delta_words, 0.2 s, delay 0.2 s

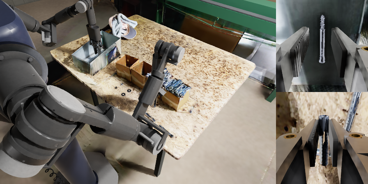R 78 706 592, -1 100 0, -62 -1 -79, 12. L -276 694 1036, 0 100 1, 80 1 -59, 27. Camera 766, 0 72 69, 100 0 0

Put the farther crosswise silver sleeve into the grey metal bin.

R left 29 up 54 away 47 tipaway 12 ccw 22 tipleft 5 close 2 L right 18 up 111 near 22 tipnear 1 cw 1 tipright 1 open 1
